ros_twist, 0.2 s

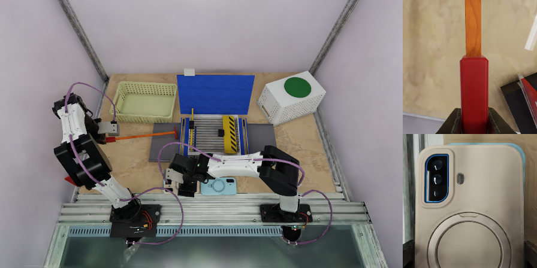R 110 117 42, 0 39 -92, 100 -2 0, 75. L 274 449 130, 3 -8 -100, -97 -23 -1, 16. Camera -166 25 949, 50 1 -87, 0 -100 -1

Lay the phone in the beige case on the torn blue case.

right_twist: {linear: {x: -0.004, y: -0.002, z: -0.006}, angular: {x: -0.01, y: 0.00, z: 0.02}}
right_gripper: {position: 0.064}
left_twist: {linear: {x: 0.000, y: 0.000, z: 0.000}, angular: {x: 0.00, y: 0.00, z: 0.00}}
left_gripper: {position: 0.000}
